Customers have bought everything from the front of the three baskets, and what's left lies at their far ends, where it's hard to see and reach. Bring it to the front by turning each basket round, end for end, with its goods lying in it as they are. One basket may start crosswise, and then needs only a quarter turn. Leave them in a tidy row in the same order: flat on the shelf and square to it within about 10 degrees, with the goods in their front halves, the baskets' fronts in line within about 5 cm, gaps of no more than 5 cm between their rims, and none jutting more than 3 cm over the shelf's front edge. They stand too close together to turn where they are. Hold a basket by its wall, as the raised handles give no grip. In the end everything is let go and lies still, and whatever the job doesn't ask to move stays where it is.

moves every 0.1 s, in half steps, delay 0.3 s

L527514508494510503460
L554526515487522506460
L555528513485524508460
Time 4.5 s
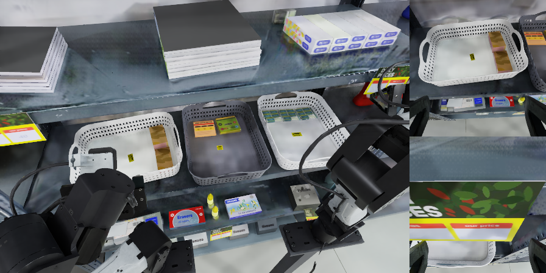C549 R611591364486553583598499517098 L451612315485555582599501517098

L558534522480526511475
L562538535478528511487
L567544543476526511500
L546530531485518506500
L531528539490516501500
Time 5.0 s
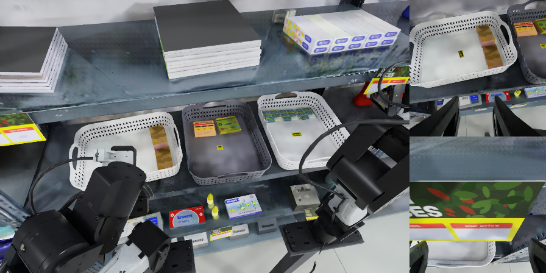C549 R611591364486553583598499517098 L460617319492561579600506505035

L527530552490520499500
L543538554487540504500
L559550556488560502500
L542548560492554497500
L527538550496542497500
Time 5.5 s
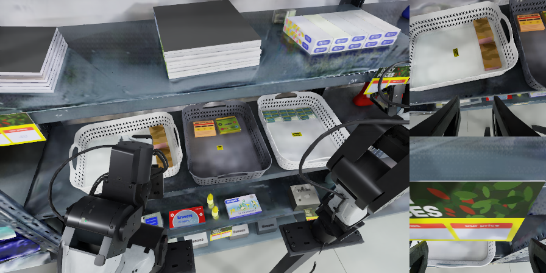C549 R611591364486553583598499517098 L465624330491567574600508504035

L516540545501542496500
L500542544507538493500
L498534532507530495500
L496522526507532493500
L488504529511530491500
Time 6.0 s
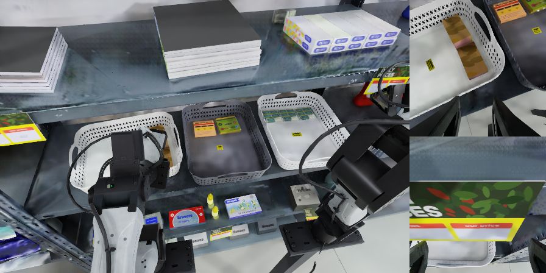C549 R611591364486553583598499517098 L464634341506569572599507486035

L480502532511526491500
L491498525511524493500
L495486522515522496500
L491482521515518496500
L489476521515514496500
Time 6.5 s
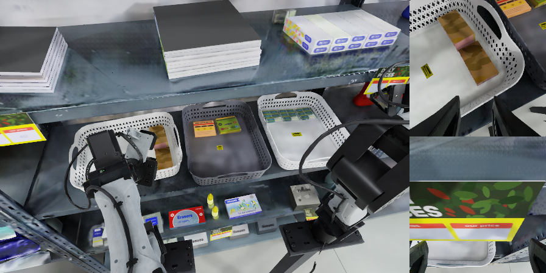C549 R611591364486553583598499517098 L459640346517570569597501475035

L489472521514512498500
L487466524516510500500
L484462526518508500500
L482462526516508500500
L485464524516508500500
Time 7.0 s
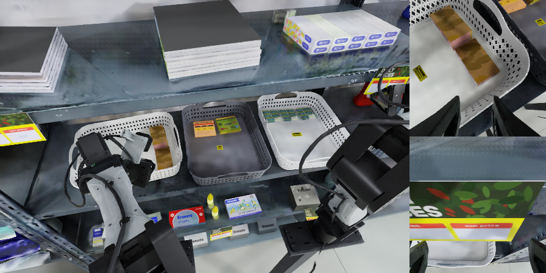C549 R611591364486553583598499517098 L457643347524569568595496470035

L489464521516506502500
L494464517514506502500
L496464518514504502500
L494466517514502502500
L494468515512502502500
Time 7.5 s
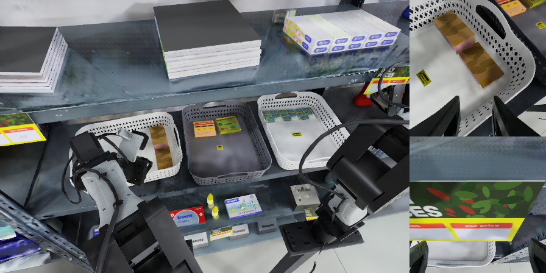C549 R611591364486553583598499517098 L455643348527567569594496468035

L494472511510502501500
L497482508506502501500
L499492504
hold
hold
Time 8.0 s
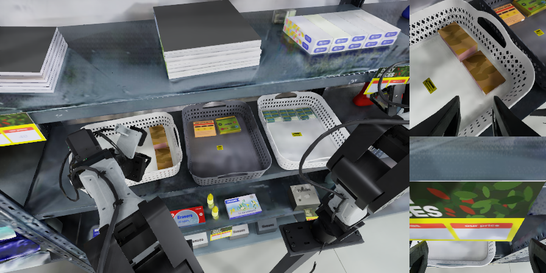C549 R611591364486553583598499517098 L454639350527564572594498466035

hold
L502506498
L506510497
L509512495496500499500
L505508497
L498504500498498500500
hold
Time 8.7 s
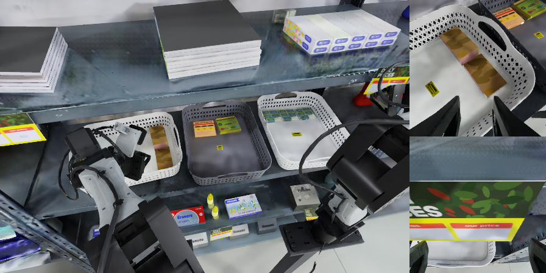C549 R611591364486553583598499517098 L454638351527563573594499466035

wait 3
L504508499
L506514497494500499500
L511518493494500497500
L505512497494498497500
L496504497
L496504497
L498502498
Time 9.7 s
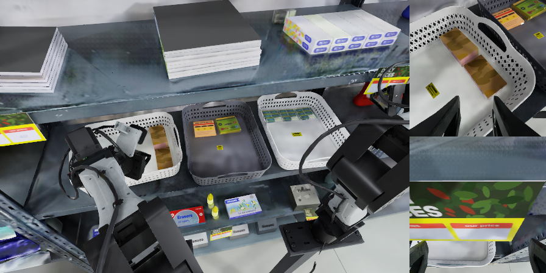C549 R611591364486553583598499517098 L454638351527563573594500465035

L500502498
L500504498
L498504498
L499504496
L499504496
L500502498
hold
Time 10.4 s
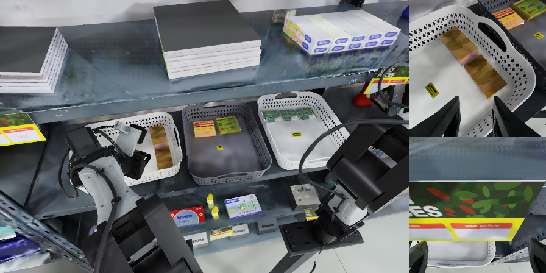C549 R611591364486553583598499517098 L454638351528563572594498465035

hold
hold
hold
L504502499
L508508497
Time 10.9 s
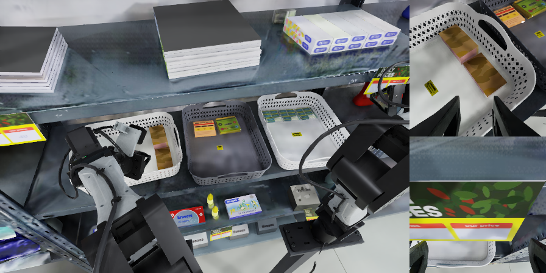C549 R611591364486553583598499517098 L454639351527564572594498466035

L502502498
L500500500
hold
hold
hold
hold
L504504499
L506506497
L502504498
L500500500502500502500
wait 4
L500502498
L503506496
L503506496
L503506496
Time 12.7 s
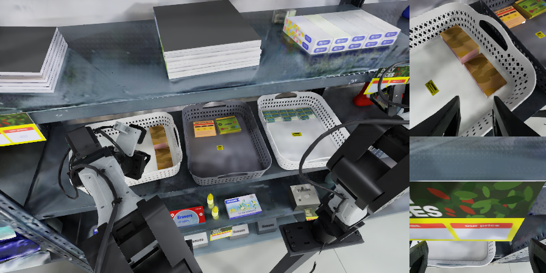C549 R611591364486553583598499517098 L454638351526564572594499467035

L503508496
L503508496
L503508496
L503508496
L503508496
L503508496
L503508496
L503508496
L503508496
L502506498
L500504498
hold
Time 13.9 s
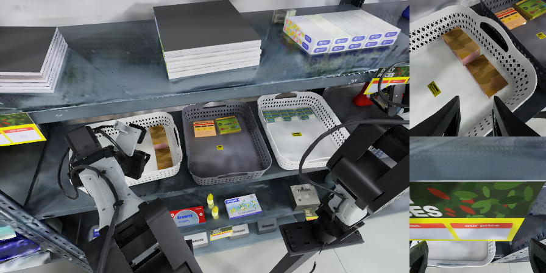C549 R611591364486553583598499517098 L454638351526564573594500467035

hold
L502504498500502498500
L502506498
L502502500
hold
L500494502
L500494502
L500494502
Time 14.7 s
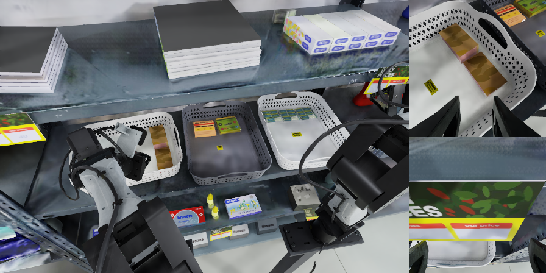C549 R611591364486553583598499517098 L454639351526564572594499467035

L500494502
L500492502
L500492502
L500492502
L499494504
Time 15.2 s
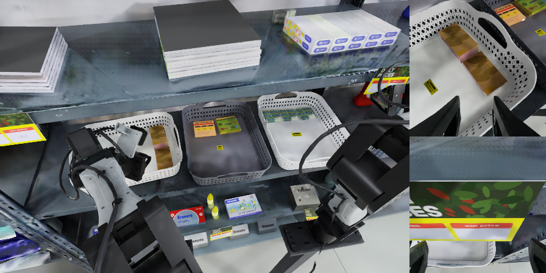C549 R611591364486553583598499517098 L454639351527564572594499466035

L499494504
L499494504
L497494504
L498494502
L498494502
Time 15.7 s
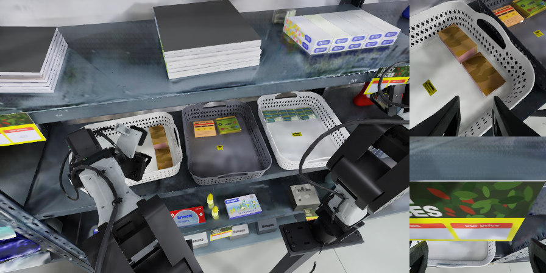C549 R611591364486553583598499517098 L454639351528564572594498466035

L500496502
L502498502
L500496502
L497494504
L497494504
L499494504
L499494504
L500496502
L500496502
L500496502
L500496502
L498496502
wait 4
L504504499
L506510497498500500500
L502506498
L498502500500500500500
hold
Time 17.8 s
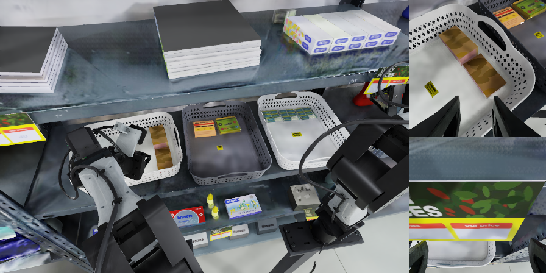C549 R611591364486553583598499517098 L454638351527563572594499466035

hold
hold
hold
L504506499
L507510495498502500500
L509514495
L503508496
L498502498500500500500
L498502498
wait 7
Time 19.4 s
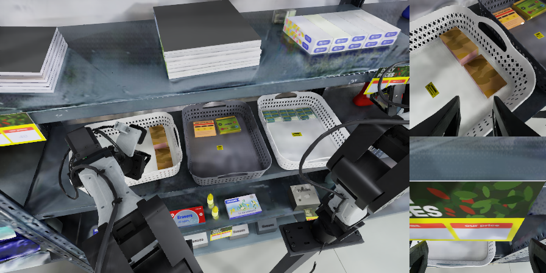C549 R611591364486553583598499517098 L454638351527563573594499465035

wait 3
L500504498
L500504498
L509512495496500497500
L513518492
L517524490494502497500
L515522490
L502504498500500500500
L492490503504498503500
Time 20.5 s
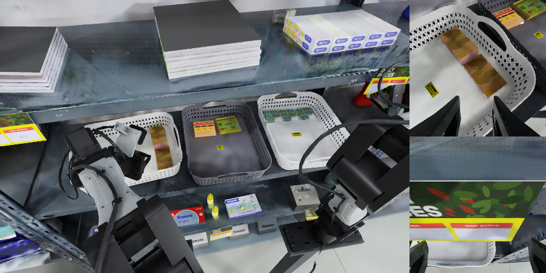C549 R611591364486553583598499517098 L455639351528563572594498465035

L494490503
L495490503
L495490503
L495490503
L497490504
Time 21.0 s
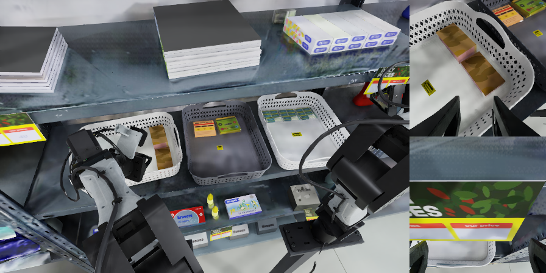C549 R611591364486553583598499517098 L455640351528563572594498465035

L497490504
L497492504
L497492504
L497492504
L500494502
L500496502
hold
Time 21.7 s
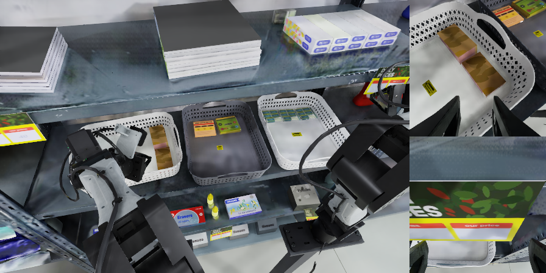C549 R611591364486553583598499517098 L454639351528563572594498466035

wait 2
L505508497498500500500
L509514495
L511518493496502499500
L511522491494500497500
L505516495494500497500
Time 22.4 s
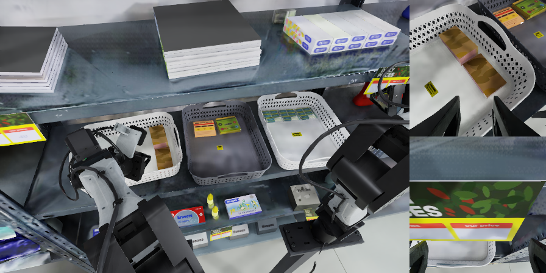C549 R611591364486553583598499517098 L454638351527562573594500465035

L498506498
L498506498
L500506498
L500508498
L500510498
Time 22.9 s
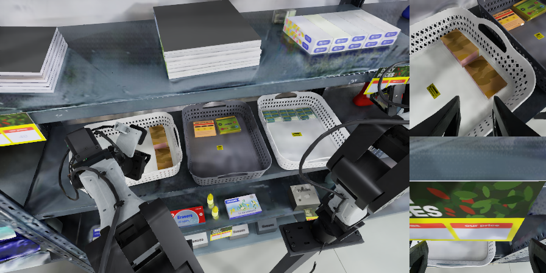C549 R611591364486553583598499517098 L454637351527562574594501465035

L500510498
L501510496
L500506498
hold
hold
hold
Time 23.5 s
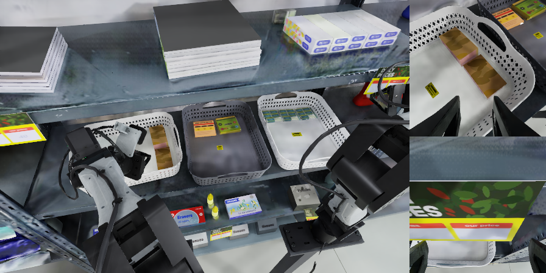C549 R611591364486553583598499517098 L454638351528563573594499465035

hold
L507510495
L511518493498500500500
L515524490496500497500
L514526490
L505512495498500500500
L494496499500498500500
L494496501
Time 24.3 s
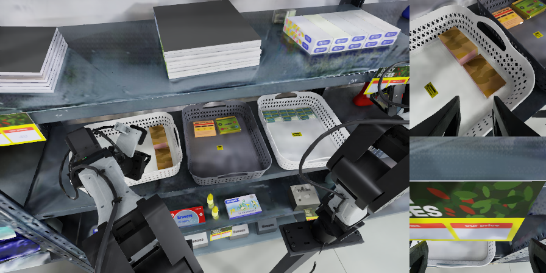C549 R611591364486553583598499517098 L455639351528563572594499465035

L496496501
hold
hold
hold
L502504498
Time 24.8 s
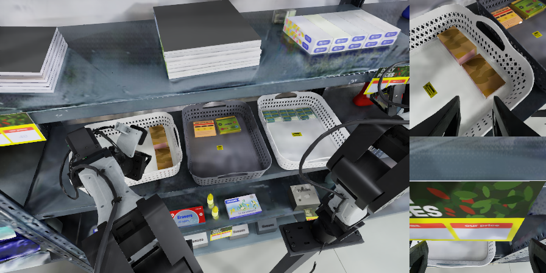C549 R611591364486553583598499517098 L455638351528563572593499465035

L506510497
L506510497
L502506498
L500502498
hold
hold
hold
hold
L507508495
L511514493496502499500
L513520492
L511520491
L505510495498500500500
L496500497500498500500
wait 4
L506508497
L511516493498502500500
L513522492496502497500
L513524492494502497500
L505512497498500498500
L496498501500498500500
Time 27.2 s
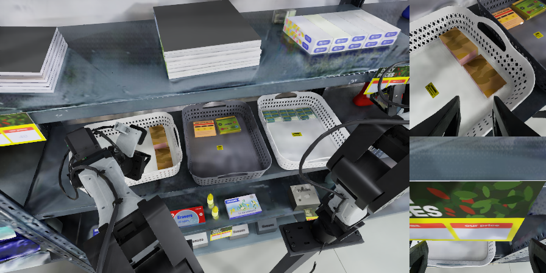C549 R611591364486553583598499517098 L454638351528563573594499465035

hold
hold
hold
hold
L502504500
L506508499498500500500
L502504500
L498498502500500500500
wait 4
L504506499
L508512497498500500500
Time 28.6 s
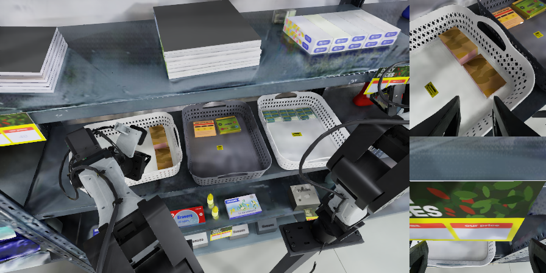C549 R611591364486553583598499517098 L454638351528563573594499465035

L511516493496502497500
L505508497498500500500
L498500500500498500500
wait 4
L499500496492494499500
L495498489484488496500
L495502479473480492500
L498504471465476489500
L497508465461474489500
L493510465461472491500
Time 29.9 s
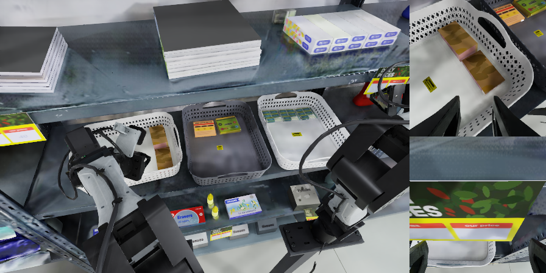C549 R611591364486553583598499517098 L454638349527568569595493470035

L491512462461470493500
L489518460458470494500
L485520460456468498500
L484520457456466500500
L482518457455464504500
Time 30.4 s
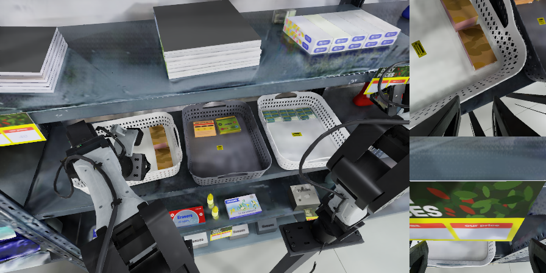C549 R611591364486553583598499517098 L455640341524582552597479489035

L478518455456464508500
L476516456458462512500
L474514456459460517500
L469510457461458521500
L467508459465456523500
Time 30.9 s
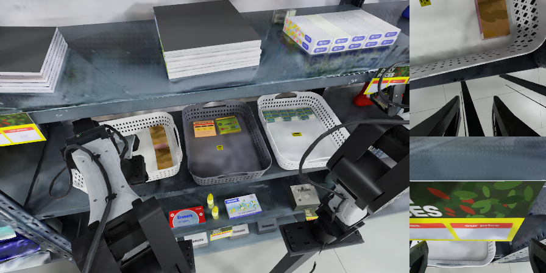C549 R611591364486553583598499517098 L454642333516594530597479514035

L464506465470452528500
L462504469476450531500
L461504473482448532500
L461502476486448532500
L463506479491448533500
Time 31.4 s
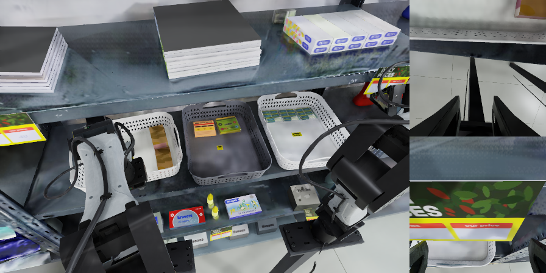C549 R611591364486553583598499517098 L452643327501599514593494536035

L463510479495450534500
L462512483502450533500
L461512487506450533500
L463506493510450532500
L462504497514450530500
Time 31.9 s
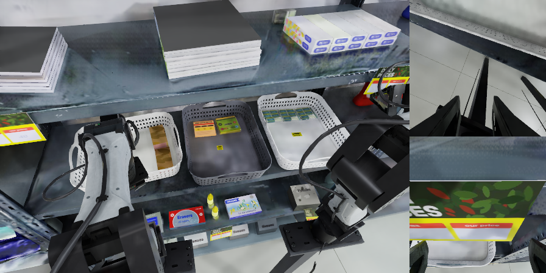C549 R611591364486553583598499517098 L446644326480598506577512563035

L462500499518450531500
L462500497520452529500
L462498499520452529500
L462496497523452527500
L462496497523452525500
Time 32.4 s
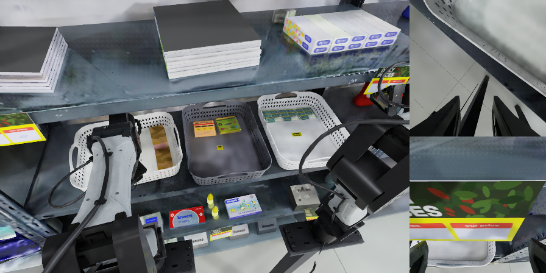C549 R611591364486553583598499517098 L441643329462592510554513583035

L464496497523452525500
L466498495523450523500
L466502495521450521500
L467508493520448519500
L467510491520448519500
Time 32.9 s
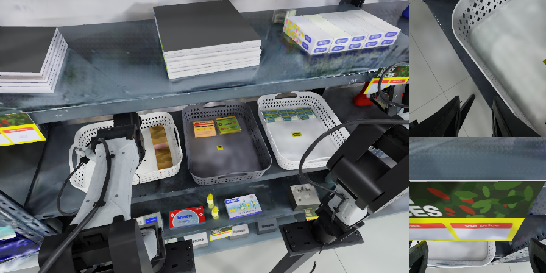C549 R611591364486553583598499517098 L436640333449585514531503595035

L471510494520450517500
L470508496518450515500
L472506500515454512500
L473500504515460512500
L474488513516466512500
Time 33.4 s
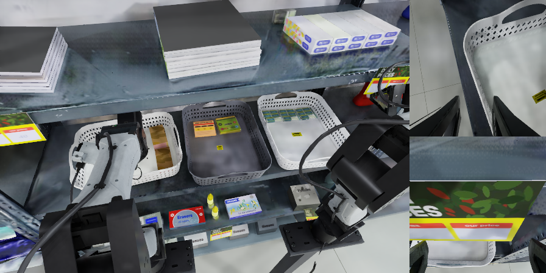C549 R611591364486553583598499517098 L431640335440579510502489599035

L479486509513476512500
L482494500507478511500
L483502494501478508500
L481508489497478508500
L484506488497480508500
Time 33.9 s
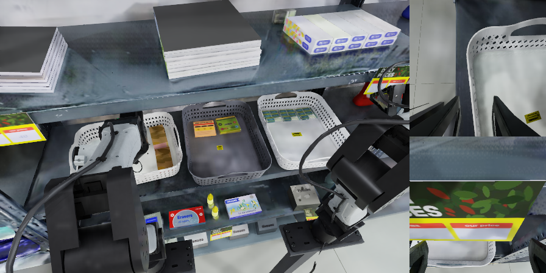C549 R611591364486553583598499517098 L429641337437578503483482597035

L484500488497486508500
L485494490497490508500
L485492490497494508500
L487494490497494508500
L487496490495496507500
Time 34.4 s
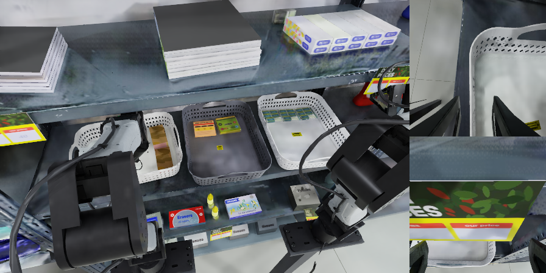C549 R611591364486553583598499517098 L428643337437578499473480594035

L489496492497496508500
L493498495497498506500
L497498495
hold
hold
